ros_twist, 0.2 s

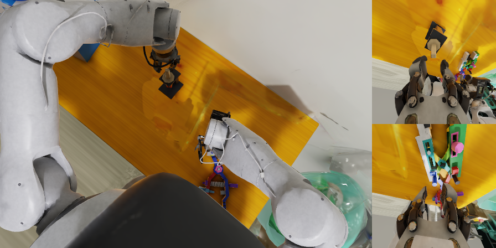R 358 28 88, 0 1 -100, 39 -92 -1, 36. L 468 339 210, 0 0 -100, 49 -87 0, 31. Camera 182 20 1039, 19 16 -97, 63 -78 0

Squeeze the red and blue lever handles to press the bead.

right_twist: {linear: {x: -0.001, y: 0.000, z: -0.044}, angular: {x: -0.03, y: 0.00, z: -0.04}}
right_gripper: {position: 0.030}
left_twist: {linear: {x: 0.000, y: 0.000, z: 0.000}, angular: {x: 0.00, y: 0.00, z: 0.00}}
left_gripper: {position: 0.031}
